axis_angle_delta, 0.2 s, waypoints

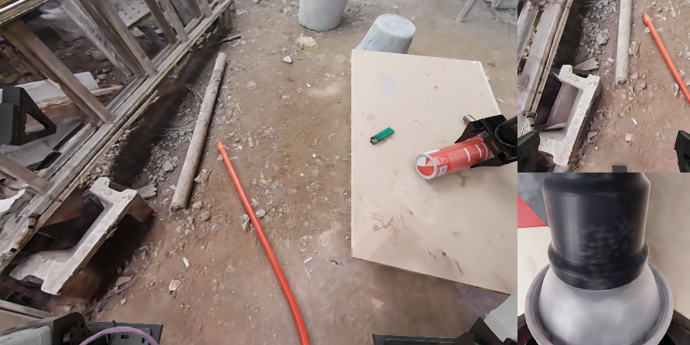R 440 -507 38, 12 22 -97, -92 -33 -19, 65. L 276 362 300, 47 2 -88, 1 -100 -1, 90. Camera 65 6 553, 51 3 -86, 4 -100 -2

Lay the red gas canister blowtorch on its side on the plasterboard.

right position: 0.2 0.5 -0.5; rotation: 0.78 -0.22 0.59 1.4; gripper: 2.5
